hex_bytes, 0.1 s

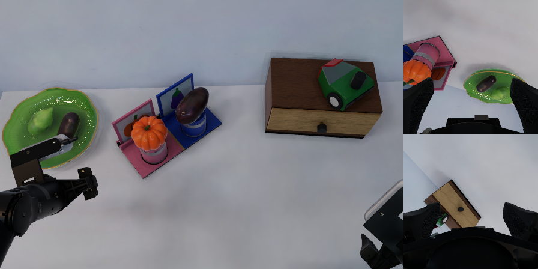R 323 660 193, 10 75 66, -63 56 -54, 96. L -271 657 253, 2 88 48, -94 18 -29, 99. Camera 855, -2 87 49, 100 2 0

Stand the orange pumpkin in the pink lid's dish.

8008008008008008000628608BA7B07D9771794004
